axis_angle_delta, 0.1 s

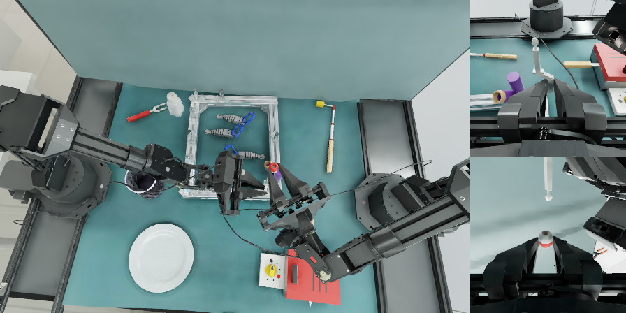R 7 -98 265, 88 47 -2, -47 88 2, 19. L -7 -81 144, -2 -95 -30, -100 2 0, 6. Camera -175 -21 802, 36 2 -93, 7 -100 1

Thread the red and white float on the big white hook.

right position: -0.3 0.3 -0.7; rotation: 0.03 -0.86 0.50 2.0; gripper: 0.4
left position: 0.0 0.0 0.0; gripper: 0.0
